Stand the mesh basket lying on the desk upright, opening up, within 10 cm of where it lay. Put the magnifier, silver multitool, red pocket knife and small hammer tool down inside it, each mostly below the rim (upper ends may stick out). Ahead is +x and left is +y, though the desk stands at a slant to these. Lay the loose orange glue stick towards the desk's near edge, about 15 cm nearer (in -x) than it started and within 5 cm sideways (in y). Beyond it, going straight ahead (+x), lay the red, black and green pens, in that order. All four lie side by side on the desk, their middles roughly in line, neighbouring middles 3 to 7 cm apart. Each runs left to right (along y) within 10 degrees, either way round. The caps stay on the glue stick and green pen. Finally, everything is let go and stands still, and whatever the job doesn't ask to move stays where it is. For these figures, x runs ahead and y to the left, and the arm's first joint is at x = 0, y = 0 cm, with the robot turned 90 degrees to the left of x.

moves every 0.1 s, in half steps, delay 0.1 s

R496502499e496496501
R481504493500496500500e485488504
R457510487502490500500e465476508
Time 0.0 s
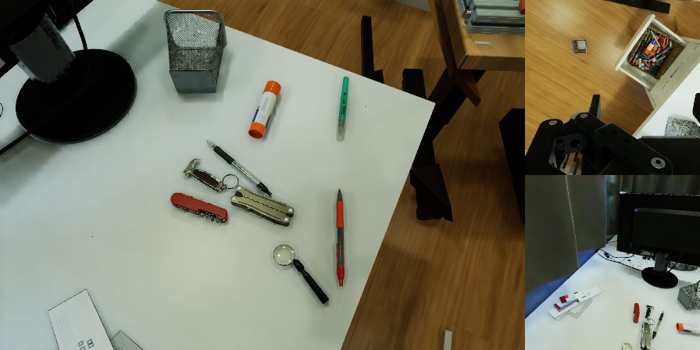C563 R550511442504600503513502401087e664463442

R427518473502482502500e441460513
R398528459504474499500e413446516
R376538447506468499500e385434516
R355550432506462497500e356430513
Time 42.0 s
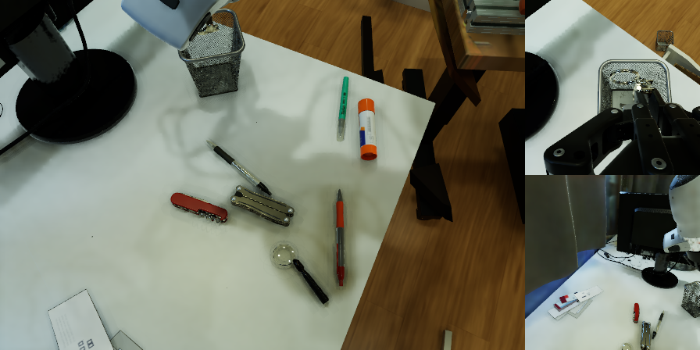C563 R482592360485579560597500524011e563484399

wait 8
R492506528
R484510555
R482536568
R485556569
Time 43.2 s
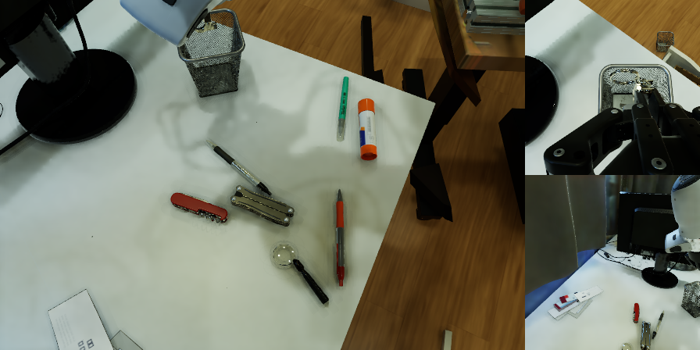C563 R480594364486579560597500523011e563483400

R491558556
R499562533
R502564514
R502562502
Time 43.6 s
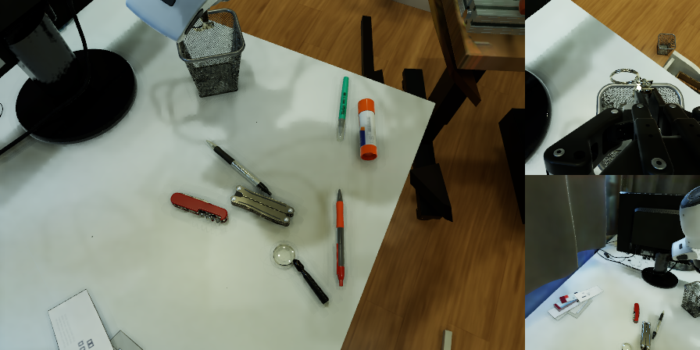C563 R479602372486579560597499524011e560484402

R500548498
R498540498
R496534499
R493524497
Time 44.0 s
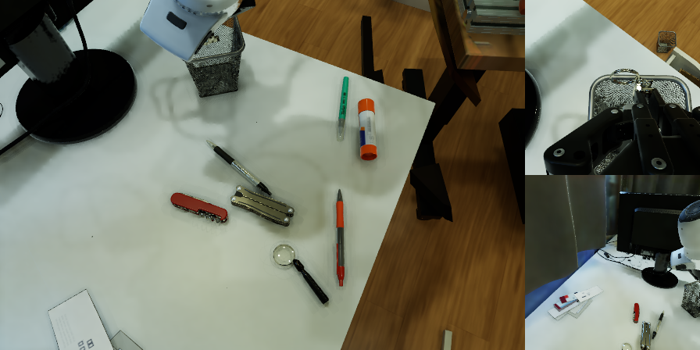C563 R480609372486579560597498525011e559487401

R493524497
R491524495
R491524495
R491524495
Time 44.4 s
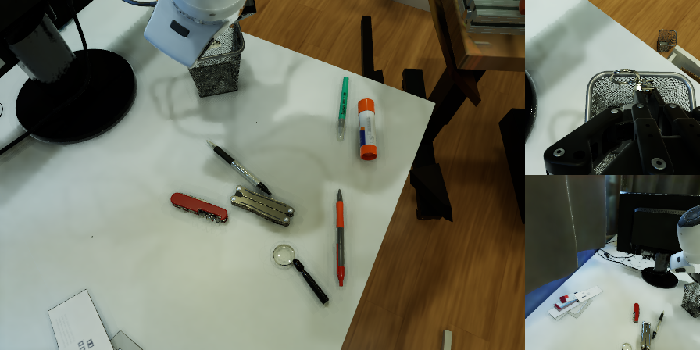C563 R480612372486579560597498525011e558488401

R491526495
R489526494
R489520494
R489514494
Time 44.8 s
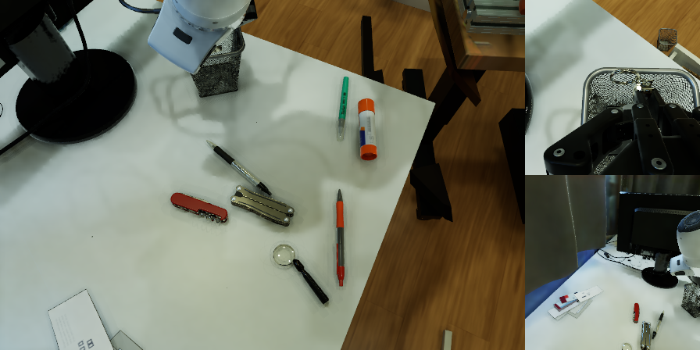C563 R480615373486579560597498525011e558489400

R489510492501504504490
R489506492501504504490
R489506492501504504490
R489506494
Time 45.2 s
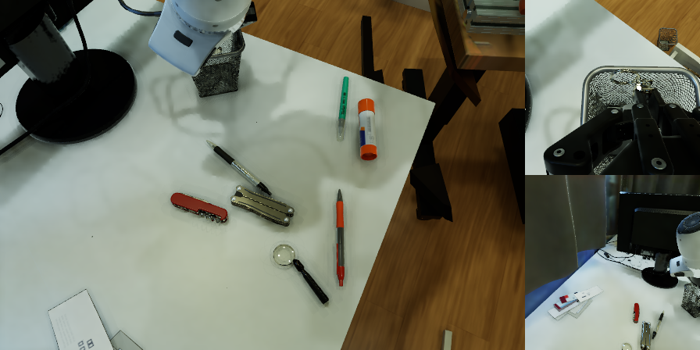C563 R480616373486579559597498524011e557490400

R491506495
R493504497
hold
hold
